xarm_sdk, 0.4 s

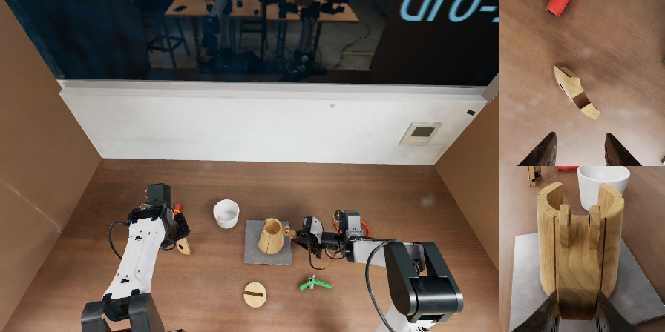R 342 -82 89, 25 90 -36, 96 -27 0, 21. L 309 304 148, 29 1 -96, 50 -85 14, 31. Camera -45 70 889, 66 1 -75, 3 -100 1
right.set_servo_cartesian([342.1, -81.7, 89.0, -179.7, -68.8, 74.2])
right.set_gripper_position(189)
left.set_servo_cartesian([309.0, 304.0, 148.1, 171.4, -14.4, 32.7])
left.set_gripper_position(280)

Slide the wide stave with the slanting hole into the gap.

right.set_servo_cartesian([342.0, -81.7, 89.0, -179.6, -68.8, 74.2])
right.set_gripper_position(146)
left.set_servo_cartesian([325.1, 311.0, 160.3, 179.2, -7.2, 49.5])
left.set_gripper_position(273)
